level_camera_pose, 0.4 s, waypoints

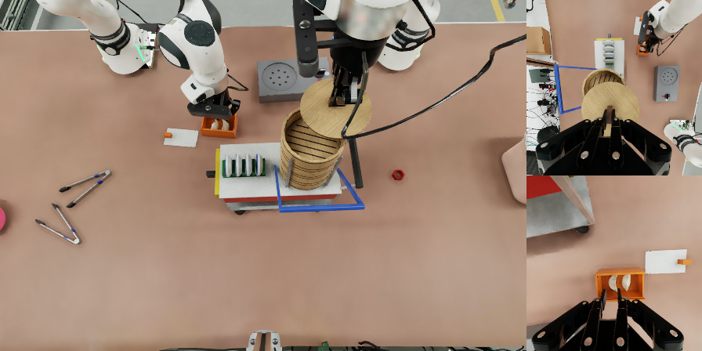R -156 850 533, 0 100 0, -99 0 12, 27. L 131 463 328, 1 100 -1, -3 1 100, 13. Camera 933, -2 94 35, 100 2 0
R461712383500600500401500512027 L533616332501600499497501600013

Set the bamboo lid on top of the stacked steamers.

L529620327500600500496500600000
